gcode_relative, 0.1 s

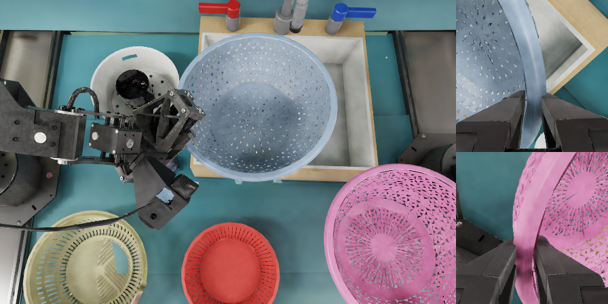R -140 -399 173, -3 44 -90, 0 90 44, 7. L 27 66 205, 25 -49 -83, -50 67 -55, 9. Camera -129 3 677, 28 0 -96, 0 -100 0

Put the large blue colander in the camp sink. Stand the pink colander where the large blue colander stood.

T1 G91 G1 X-4.1 Y0.4 Z-6.8 A0.0 B-0.1 C1.1 S0.0
T2 G91 G1 X8.1 Y-8.8 Z-8.6 A0.0 B-0.1 C1.2 S0.0
